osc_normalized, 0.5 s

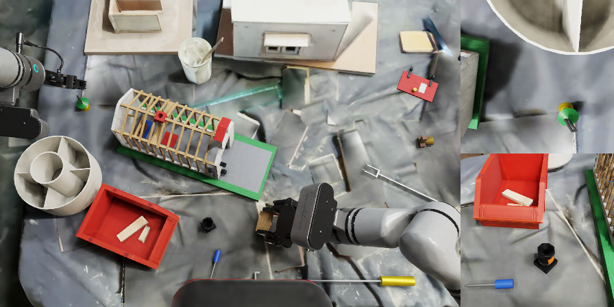R 246 -65 44, 17 62 -77, 96 -27 0, 40. L 509 332 113, 38 -5 -92, 13 99 0, 51. Camera 108 2 853, 32 1 -95, 0 -100 -1

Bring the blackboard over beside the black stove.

[0.046, -0.071, 0.017, -0.512, 0.106, 0.064, 1.00, 0.000, 0.000, 0.000, 0.000, 0.000, 0.000, -0.61]
